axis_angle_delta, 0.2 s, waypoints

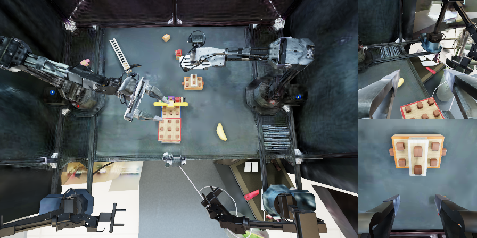R 121 -93 115, 25 0 -97, 0 100 0, 54. L -154 43 372, -37 -91 -17, -93 35 14, 54. Camera -310 -5 1035, 19 -1 -98, -1 -100 1

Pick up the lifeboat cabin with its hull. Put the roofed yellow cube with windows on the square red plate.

right position: 0.4 0.0 0.6; rotation: 0.82 -0.51 -0.25 1.1; gripper: 5.4
left position: 2.1 -2.6 -0.4; rotation: 0.62 -0.78 -0.10 8.0; gripper: 5.3
